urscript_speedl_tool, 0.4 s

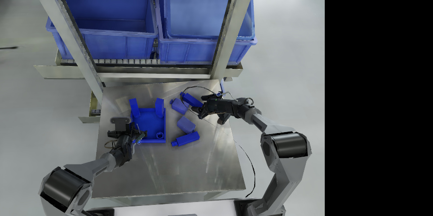R 155 807 477, -56 66 49, 66 1 75, 60. L -159 820 376, 0 59 80, -100 0 1, 6. Camera 849, -2 87 49, 100 2 0

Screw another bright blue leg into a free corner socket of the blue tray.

speedl(in_tool([-0.021, -0.001, 0.018, 0.00, 0.00, 0.00]), a=5) # right
rq_move(74) # right
speedl(in_tool([0.001, 0.000, 0.001, 0.00, 0.00, 0.00]), a=5) # left
rq_move(255) # left
